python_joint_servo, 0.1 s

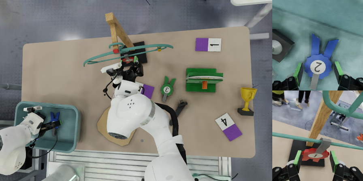R joints 44 18 -11 -112 -98 154 103, 641 -35 122, 87 2 -49, 17 -95 26, 64. L joints -11 -30 11 -170 14 145 -26, 331 400 15, 8 5 -100, 28 -96 -3, 69. Camera 467 -210 860, 5 19 -98, 1 -98 -19
right.servo_j([0.765, 0.308, -0.193, -1.959, -1.711, 2.685, 1.802])
right.gripper.move(0.064)
left.servo_j([-0.194, -0.525, 0.198, -2.962, 0.247, 2.526, -0.460])
left.gripper.move(0.069)

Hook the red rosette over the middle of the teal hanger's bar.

right.servo_j([0.764, 0.308, -0.192, -1.959, -1.711, 2.685, 1.802])
right.gripper.move(0.080)
left.servo_j([-0.195, -0.526, 0.199, -2.962, 0.247, 2.525, -0.463])
left.gripper.move(0.028)
